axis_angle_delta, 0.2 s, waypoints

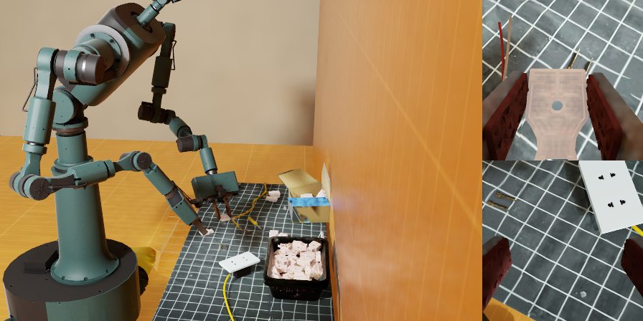R 298 -285 149, 52 24 -82, 42 -91 0, 60. L 342 -84 93, 34 -59 -73, -87 -50 -1, 30. Camera 579 -1773 910, -10 93 -34, 99 11 0

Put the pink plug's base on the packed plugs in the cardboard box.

right position: 0.0 0.0 0.0; rotation: 0.59 0.79 0.15 0.1; gripper: 5.9
left position: 1.4 1.4 4.7; rotation: -0.29 0.76 0.59 0.7; gripper: 2.1
